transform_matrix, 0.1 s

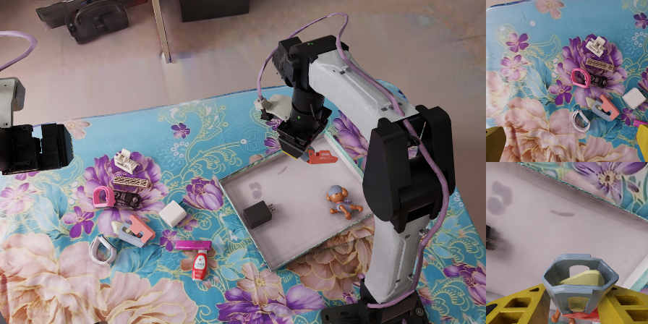R 346 -171 121, -4 -1 -100, 70 -72 -2, 32. L 276 295 314, 48 2 -88, 1 -100 -2, 94. Camera -81 19 808, 51 -8 -86, -15 -99 0
right matrix: 0.718 0.695 -0.044 0.346 0.695 -0.719 -0.014 -0.171 -0.041 -0.021 -0.999 0.121; gripper: 0.032
left matrix: 0.879 0.007 0.477 0.276 -0.001 -1.000 0.018 0.295 0.477 -0.016 -0.879 0.314; gripper: 0.094

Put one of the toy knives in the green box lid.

right matrix: 0.931 0.364 0.002 0.362 0.364 -0.931 -0.004 -0.230 0.001 0.004 -1.000 0.125; gripper: 0.026
